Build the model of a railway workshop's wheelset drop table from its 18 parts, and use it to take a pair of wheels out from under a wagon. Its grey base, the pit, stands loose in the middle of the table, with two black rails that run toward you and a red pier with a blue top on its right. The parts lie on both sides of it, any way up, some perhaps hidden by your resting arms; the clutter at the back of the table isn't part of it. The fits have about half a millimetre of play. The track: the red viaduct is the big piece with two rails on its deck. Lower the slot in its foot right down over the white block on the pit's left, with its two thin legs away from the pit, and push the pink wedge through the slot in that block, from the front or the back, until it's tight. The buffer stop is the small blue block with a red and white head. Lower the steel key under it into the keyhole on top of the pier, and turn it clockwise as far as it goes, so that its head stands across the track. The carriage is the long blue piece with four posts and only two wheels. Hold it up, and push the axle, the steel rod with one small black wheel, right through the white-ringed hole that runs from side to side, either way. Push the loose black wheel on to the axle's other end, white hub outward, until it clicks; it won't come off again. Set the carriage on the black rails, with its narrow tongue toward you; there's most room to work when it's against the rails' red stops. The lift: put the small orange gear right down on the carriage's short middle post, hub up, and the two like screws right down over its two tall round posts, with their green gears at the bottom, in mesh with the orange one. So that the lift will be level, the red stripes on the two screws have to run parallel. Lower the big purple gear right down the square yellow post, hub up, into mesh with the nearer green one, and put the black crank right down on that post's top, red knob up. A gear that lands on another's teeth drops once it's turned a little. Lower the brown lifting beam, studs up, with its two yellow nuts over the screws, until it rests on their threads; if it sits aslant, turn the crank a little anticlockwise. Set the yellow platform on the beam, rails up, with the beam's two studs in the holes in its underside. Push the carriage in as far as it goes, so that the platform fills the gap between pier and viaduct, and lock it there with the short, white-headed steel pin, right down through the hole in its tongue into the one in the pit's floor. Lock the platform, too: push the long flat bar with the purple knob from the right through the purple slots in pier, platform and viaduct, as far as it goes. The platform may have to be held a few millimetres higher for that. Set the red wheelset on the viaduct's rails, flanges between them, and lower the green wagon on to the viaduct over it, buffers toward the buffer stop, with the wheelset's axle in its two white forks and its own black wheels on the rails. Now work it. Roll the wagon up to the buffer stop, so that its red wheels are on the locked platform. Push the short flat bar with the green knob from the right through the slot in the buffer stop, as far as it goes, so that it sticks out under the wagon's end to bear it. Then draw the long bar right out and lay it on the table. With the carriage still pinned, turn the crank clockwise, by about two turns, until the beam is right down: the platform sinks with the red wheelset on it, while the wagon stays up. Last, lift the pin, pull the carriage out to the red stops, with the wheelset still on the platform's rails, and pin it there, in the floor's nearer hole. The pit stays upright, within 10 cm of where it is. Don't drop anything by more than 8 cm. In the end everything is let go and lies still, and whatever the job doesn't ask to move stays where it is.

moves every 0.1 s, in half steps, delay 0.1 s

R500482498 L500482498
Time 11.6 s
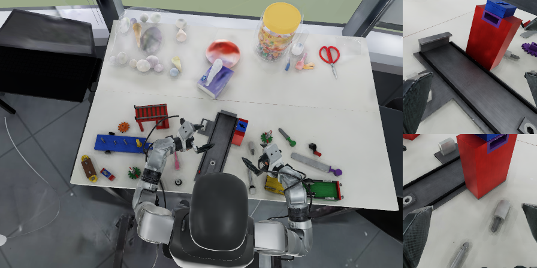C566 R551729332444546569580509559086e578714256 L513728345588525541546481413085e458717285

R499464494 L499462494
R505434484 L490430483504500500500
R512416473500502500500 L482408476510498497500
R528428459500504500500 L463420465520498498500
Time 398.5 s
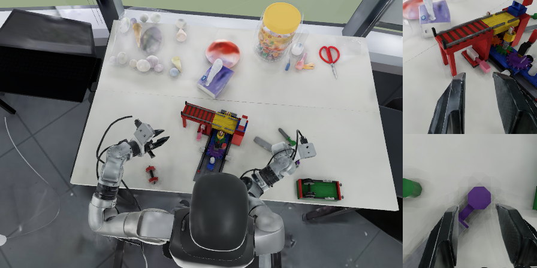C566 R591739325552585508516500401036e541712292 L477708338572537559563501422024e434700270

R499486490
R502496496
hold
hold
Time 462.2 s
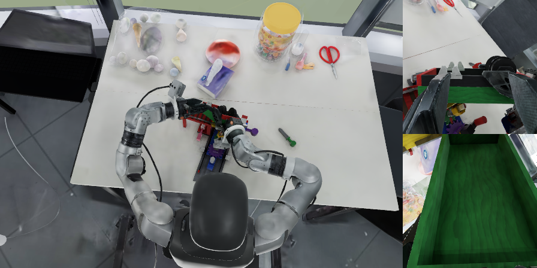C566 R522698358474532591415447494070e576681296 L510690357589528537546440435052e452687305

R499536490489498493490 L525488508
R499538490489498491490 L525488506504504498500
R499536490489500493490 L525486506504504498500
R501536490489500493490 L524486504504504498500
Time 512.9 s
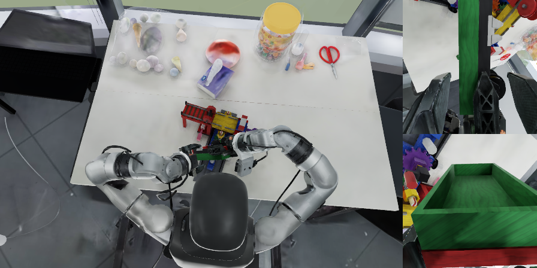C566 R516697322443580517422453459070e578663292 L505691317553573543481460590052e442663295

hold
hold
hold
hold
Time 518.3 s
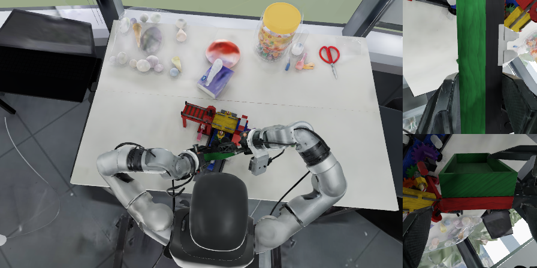C566 R523686321442579518422452459085e580658287 L510699321553573543480462590036e446668301

hold
hold
hold
hold
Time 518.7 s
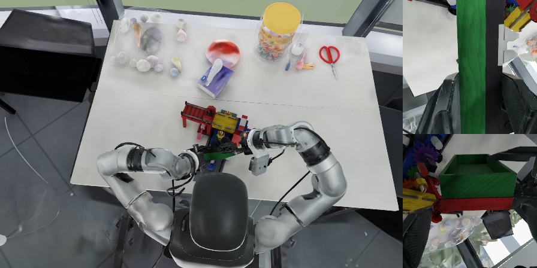C566 R523686321442580517422452459085e580658287 L510699321553573543480462590036e446668301

R505498508499506506500
R507494515497510514500
R515488527496516526500
R517484537497520532500
R522484540495522537500
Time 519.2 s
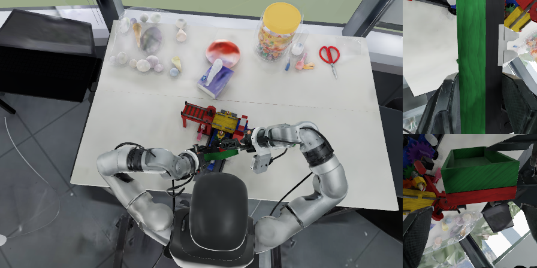C566 R525685323435574519425443466085e582660286 L510699321553573543480462590036e446668301

R522484538496520539500
R523486536494520539500
R523486534494518539500
R523486532492516539500
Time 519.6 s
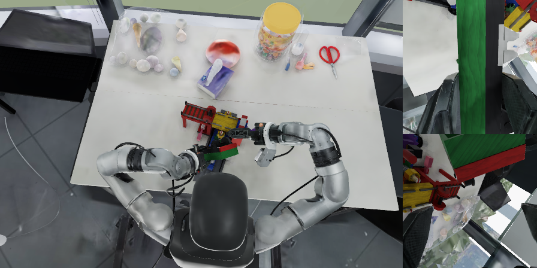C566 R529683330423558525437425479085e584665284 L510699321553573543480462590036e446668301

R525486530490514539500
R525488528490512539500
R522490526488512541500
R522490524486510541500
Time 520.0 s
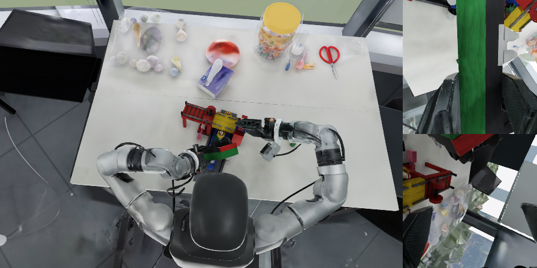C566 R534682335414541529455411491085e585669285 L510699321553573543480462590036e446668301

R524488524486508541500
R524490520484508544500
R526496518482508542500
R526498516480506542500
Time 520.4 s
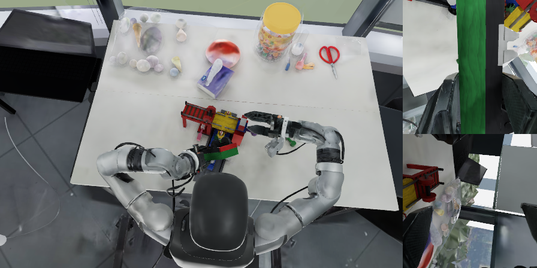C566 R538682340408522532478403503085e584674287 L510699321553573543480462590036e446668301

R526496516480504540500
R529502513477504538500
R531506511475504538500
R531502507476502540500
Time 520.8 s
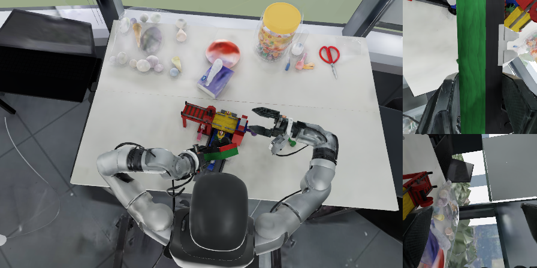C566 R542684342406506533500402518085e581680291 L510699321553573543480462590036e446668301

R531494507476502540500
R533492507475504538500
R528504503471502535500
R520510500469498533500
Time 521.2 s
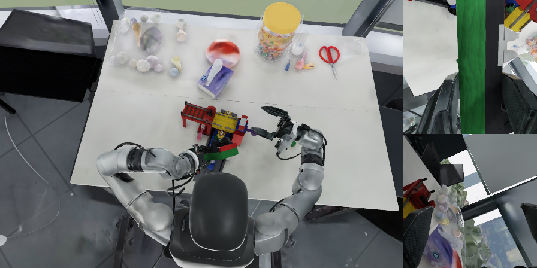C566 R547686344407491535522408534085e579689291 L510699321553573543480462590036e446668301

R520512498469498533500
R518516494467498531500
R515518493465498529500
R515520491462498526500
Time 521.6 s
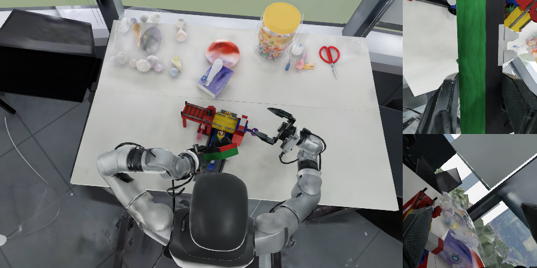C566 R551689344410480539538423550085e580694288 L510699321553573543480462590036e446668301

R515522491462498526500e519514464
R513526489460498524500e521512462
R511524487462498522500
R509522485461498518500
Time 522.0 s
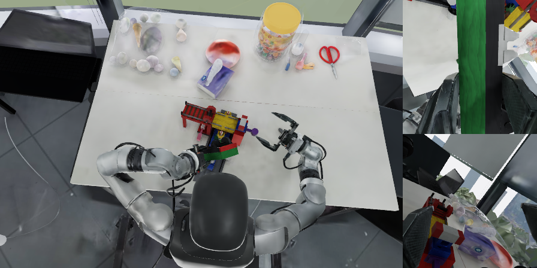C566 R554694342414477545550444566085e584696282 L510699321553573543480462590036e446668301

R508526483459498518500
R510530481457500518500
R508532479457500518500
R506532479459502514500
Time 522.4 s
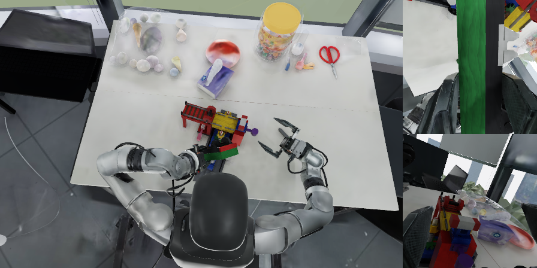C566 R557699339416479551555466576085e587694276 L510699321553573543480462590036e446668301

R504528482463502511500
R502524482469500509500
R501522484474500506500
R501518486480500504500
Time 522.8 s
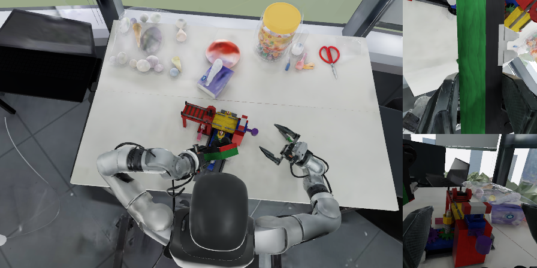C566 R559703336419485556558486580085e590691271 L510699321553573543480462590036e446668301

R501518486482500502500
R503516486482502502500
R503518486482502502500
R501514488484500503500
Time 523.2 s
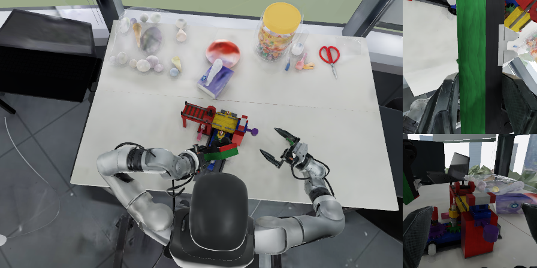C566 R559706334419490558559495581085e591689269 L510699321553573543480462590036e446668301

R499510492490500501500
R499506494494500501500
R499506494e501506490
R497506494e501506490
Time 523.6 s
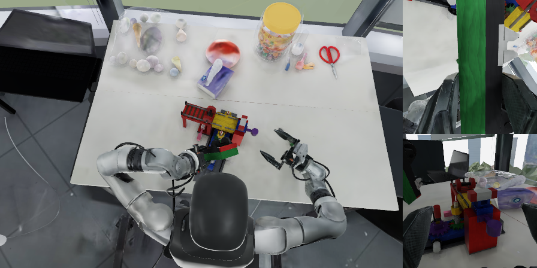C566 R560707334420491559560500580085e591688268 L510699321553573543480462590036e446668301

R496500496
R496498498
hold
hold
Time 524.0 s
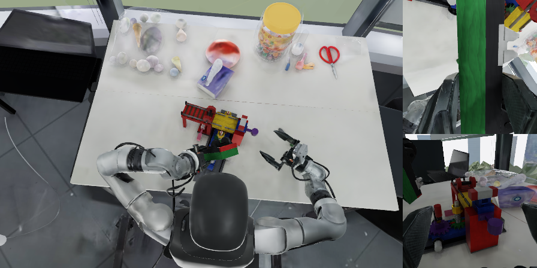C566 R559707333420492559560500580085e591689267 L510699321553573543480462590036e446668301

hold
hold
L506500497498500496490e502502502
L520498494489498487490e505510506
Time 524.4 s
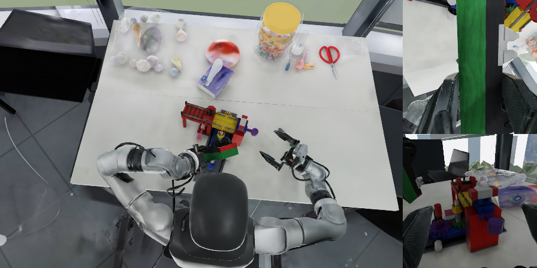C566 R559707333420492559559500580085e591689267 L511699321554573543480462590036e446669301

L539496486476498474490e505522510
L557488483460496459490e507536511
L569478482449492444490e507550509
L575462491439486431490e507562507
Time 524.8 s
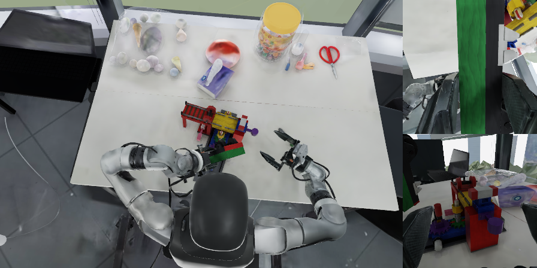C566 R559707333420492559560500580085e591689267 L518699319565569533473481594036e447674303

L573444507434480420490e508570501
L563430528430474412490e508578495
L542422558427464408490e509582487
L514424587425456406490e510582477
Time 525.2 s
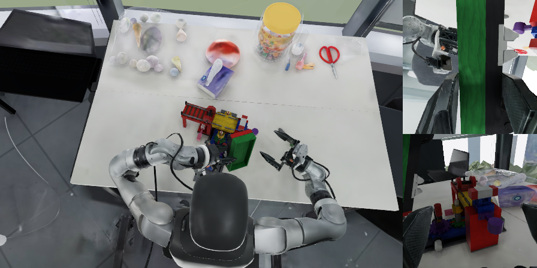C566 R559707333420492559560500580085e591689267 L529694321588543520463535586036e449687302

L482438612427446408490e509582467
L450462629432440412490e508578459
L424490634436436419490e508570455
L403516625443436431490e508560453
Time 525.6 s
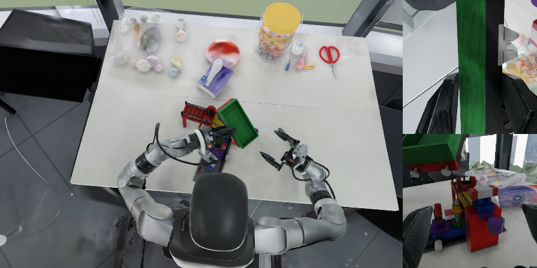C566 R559707333420492559560500580085e591689267 L526690340591508541472585545036e450702296

L395534606451438442490e508550453
L399542582460446454490e506540459
L417538556471458465490e505528467
L445520531484474475490e502516480
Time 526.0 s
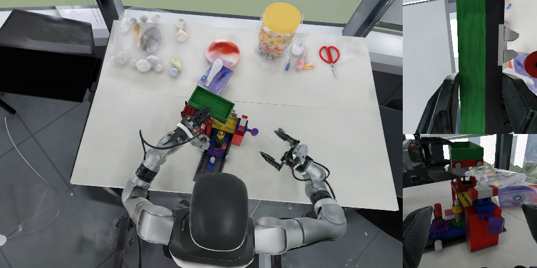C566 R559707333420492559560500580085e591689267 L509700358570501572491599508036e452711288

L477500510497490486490e501506492
L498488498501500492490
L505484493503502494490
L505486493504504496490
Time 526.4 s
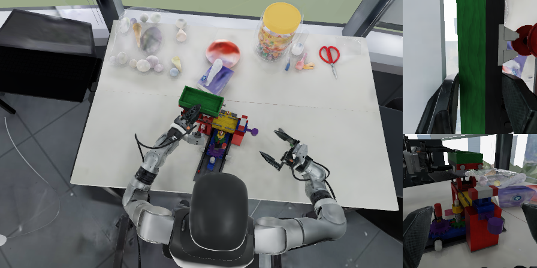C566 R559707333420492559560501580085e591689267 L503703361563501578496600501036e452713286

L505486493504504496490
L507486491504504496490
L505486493
L504490496
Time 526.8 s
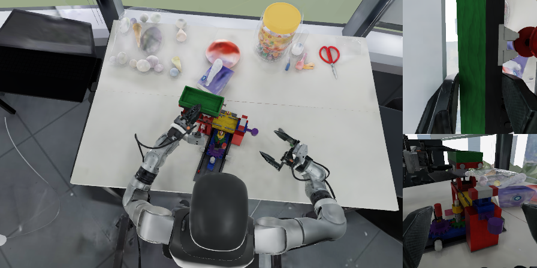C566 R559707333420492559560501580085e591689267 L504702361563500578498600502036e452713286

L502496498
hold
hold
L502506500
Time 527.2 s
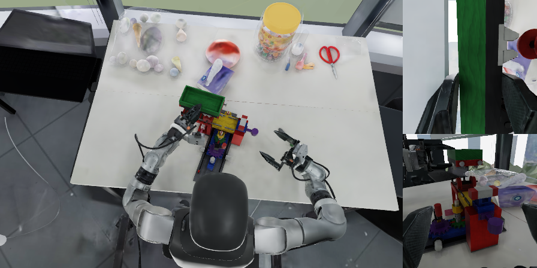C566 R559707333420492559560501580085e591689267 L504701361563499577499600503036e452713286

L500512500
L500518500
L500524500
L502524502
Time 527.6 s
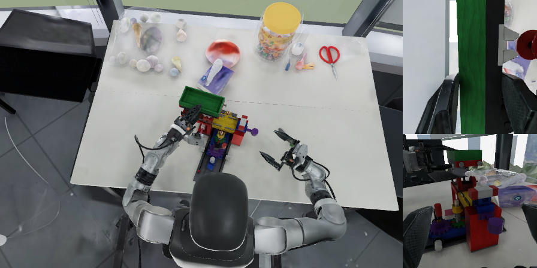C566 R559707333420492559560501580085e591689267 L504702360563497577500600503036e452714285

L502520502
L502514502
L502510500
L500508500
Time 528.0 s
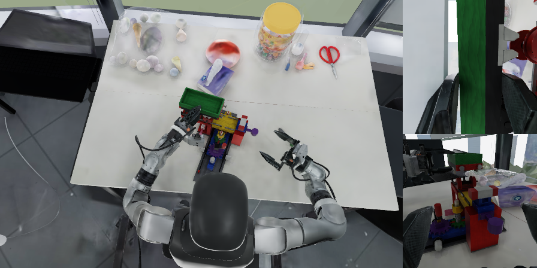C566 R559707333420492559560501580085e591689267 L504704360563497577501600503036e452714285

L500508500
L502506500
L500506502
L500504502
hold
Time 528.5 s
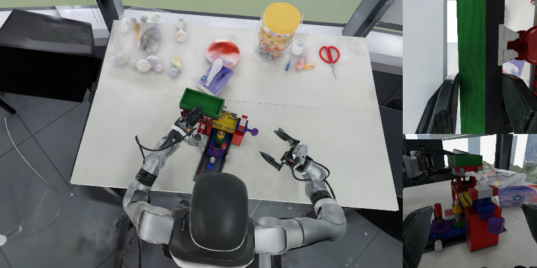C566 R559707333420492559560501580085e591689267 L504705360563498577500600503036e452714285

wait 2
L500504500
L500510500
L502514500
L500518498
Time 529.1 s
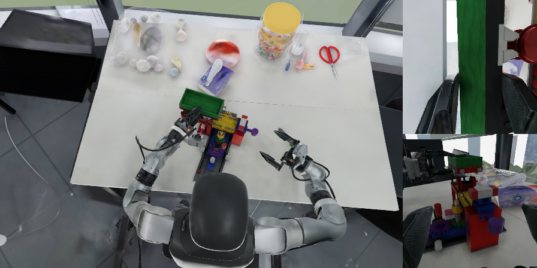C566 R559707333420492559560501580085e591689267 L504706361563498577499600503036e452714285

L500518498
L500514498
L500508500
L500504500
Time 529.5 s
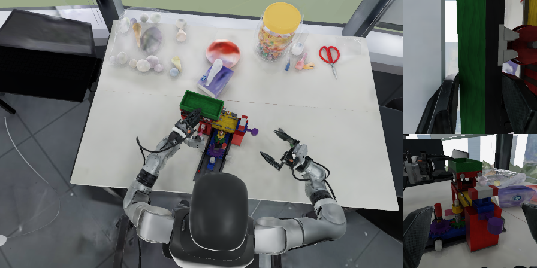C566 R559707333420492559560501580085e591689267 L504708360563498577499600503036e453715284

hold
hold
hold
L500506500
L500512498
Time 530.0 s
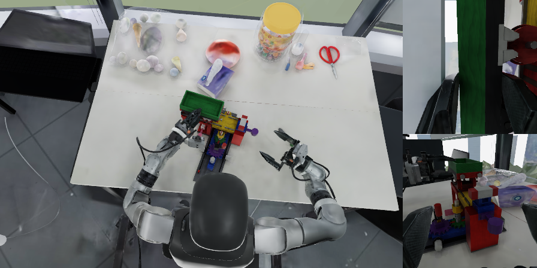C566 R559707333420492559560501580085e591689267 L504709360563498577499600503036e453715284

L500514498
L500512500
L500508500
L500510500
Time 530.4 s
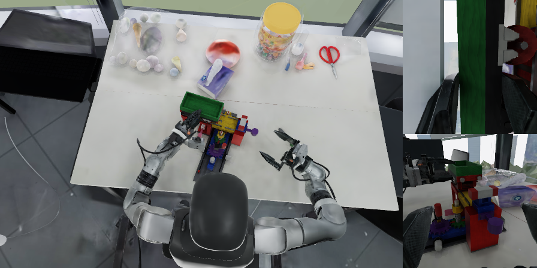C566 R559707333420492559560501580085e591689267 L504711360563498577499600503036e453715283

L500510500
L500510500
L500510500
L500510500
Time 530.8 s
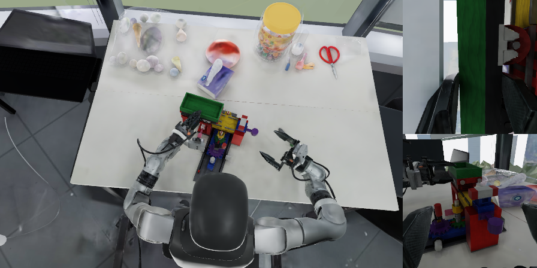C566 R559707333420492559560500580085e591689267 L504712360563498577499600503036e453715283

L500508500
hold
hold
hold
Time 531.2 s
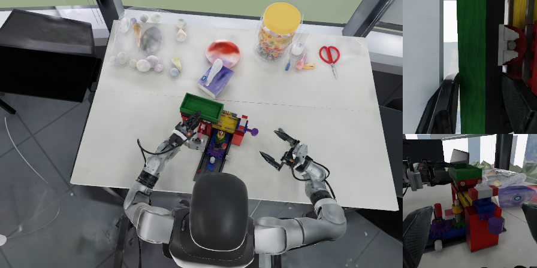C566 R559707333420492559560501580085e591689267 L504713360563498577500600503036e453715283

L506502497
L512502495
L514502495
L514502495
L513502493
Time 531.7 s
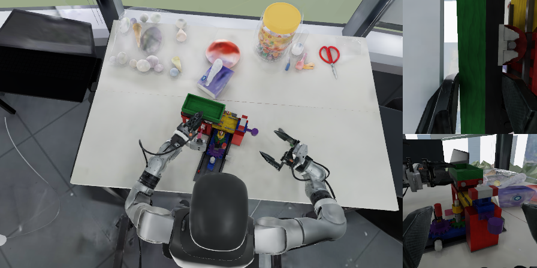C566 R559707333420492559560500580085e591689267 L506713360564498577500600503036e454716283

L513502493
L513502493
L516502495
L514502495
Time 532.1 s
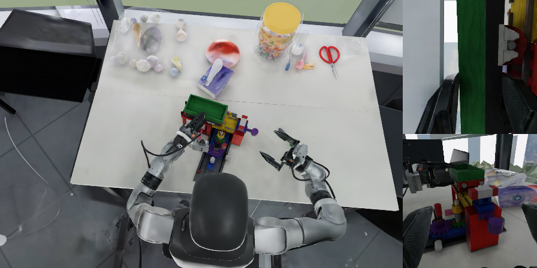C566 R559707333420492559560500580085e591689267 L508713359563498577500600503036e455717283

L516502495
L515502493
L515502493
L515502493
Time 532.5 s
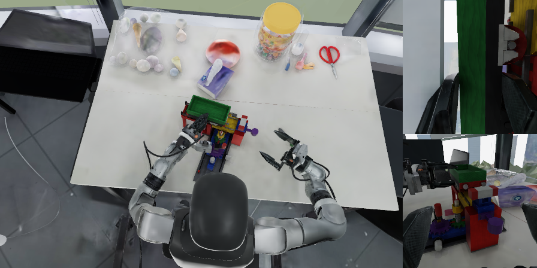C566 R559707333420492559560500580085e591689267 L510713358563497577500600503036e457718283

L515502493
L516502495
L516502495
L515502493
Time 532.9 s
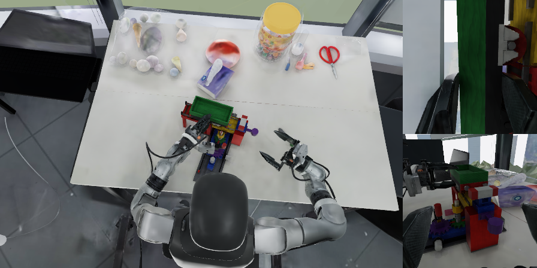C566 R559707333420492559560500580085e591689267 L513713357563497577500600503036e458718282

L515502493
L517502492
L517502492
L515502493
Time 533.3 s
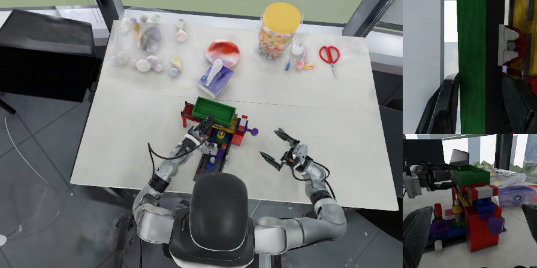C566 R559707333420492559560501580085e591689267 L515713356563497577500600503036e459719282

L515502493
L517502492
L514502495
L512502495
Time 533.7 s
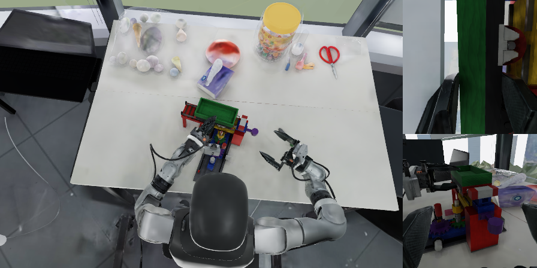C566 R559707333420492559560500580085e591689267 L517713356563497577500600503036e461720282

L512502495
L512502495
L508502497
L506502497
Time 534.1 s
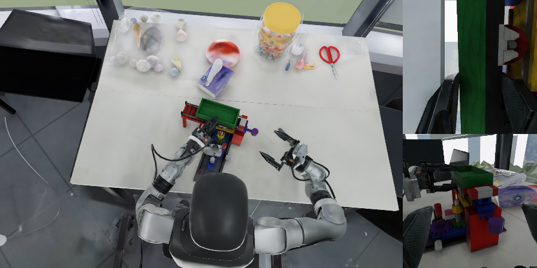C566 R559707333420492559560500580085e591689267 L518713355563497577500600504036e461720282

L506502497
L504502498
L504502498
L504502498
hold
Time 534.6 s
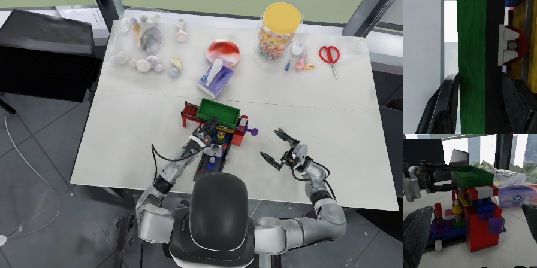C566 R559707333420492559560500580085e591689267 L518713355563498577500600503036e462720282

hold
hold
hold
L500500500500500500514
L500500500500500500513
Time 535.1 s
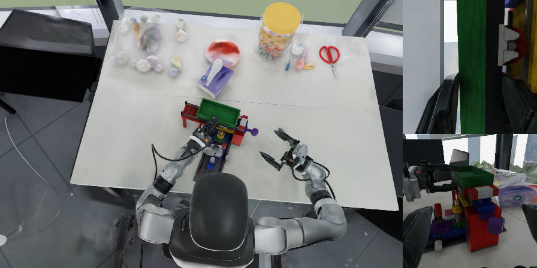C566 R559707333420492559560500580085e591689267 L519713355563498577499600503037e462720282

L495498494500500500509
L489496491
L484494483
L480494484
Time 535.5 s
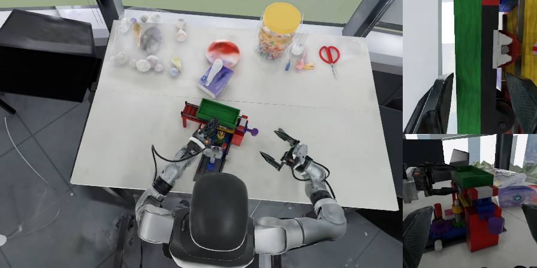C566 R559707333420492559560500580085e591689267 L518714353564500577498600502047e461720281

L483492486
L485492487
L485492489
L483494490
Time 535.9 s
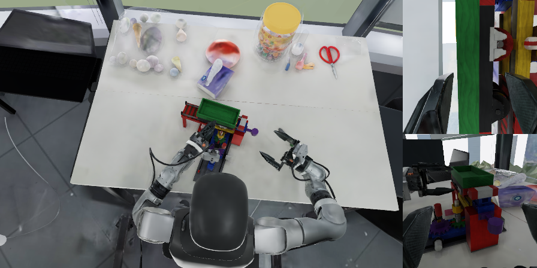C566 R559707333420492559560500580085e591689267 L516714350564499577498600502047e459720278

L483494490
L487494491
L491494495
L494494499
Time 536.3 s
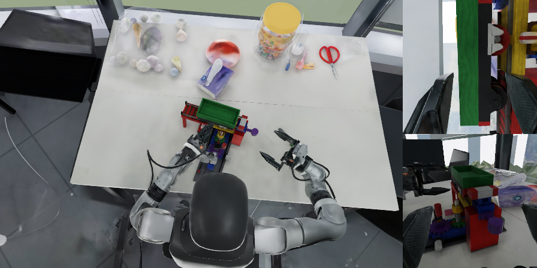C566 R559707333420492559560500580085e591689267 L514714349564499577498600503047e457720276

L494496501
L496496502
L496498502
L496498500
L496498500
